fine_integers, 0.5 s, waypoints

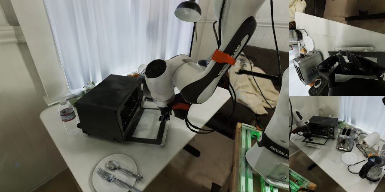R 412 14 114, 0 -50 -87, -7 87 -49, 22. Camera 230 553 563, 44 -73 -52, -85 -52 2
41192,1446,11425,1096,-30148,8004,2238

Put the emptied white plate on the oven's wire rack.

42052,-19940,7836,2436,-28673,13707,2738
